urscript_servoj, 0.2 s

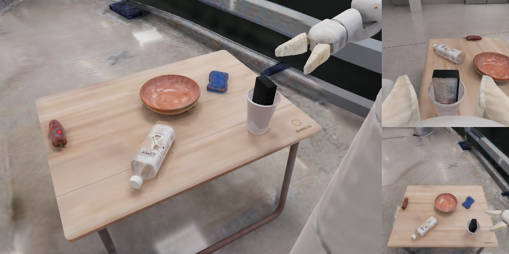R joints -55 71 69 55 10 91 -95, 434 -261 224, 8 94 -34, 100 -9 -1, 104. Camera -61 335 633, 65 -37 -67, -49 -87 0
servoj([-0.9648, 1.2447, 1.1969, 0.9538, 0.1788, 1.5814, -1.6530])
rq_move(82)

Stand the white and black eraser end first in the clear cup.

halt
